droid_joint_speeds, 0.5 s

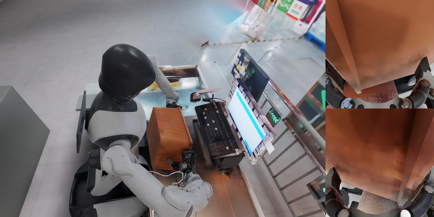R joints 32 -40 -70 -97 -40 -57 -51, 286 -141 177, -28 93 -23, 91 19 -37, 121. L joints -10 -39 47 -91 49 -57 54, 281 113 171, -34 -93 -14, -89 27 36, 121. Camera 123 -588 1138, 12 65 -75, 99 -17 0

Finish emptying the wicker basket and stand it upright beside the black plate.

[0.02, -0.21, -0.22, 0.07, -0.01, 0.02, -0.33, 0.00, -0.15, -0.20, 0.34, 0.03, -0.11, 0.06, 0.23, 0.00]
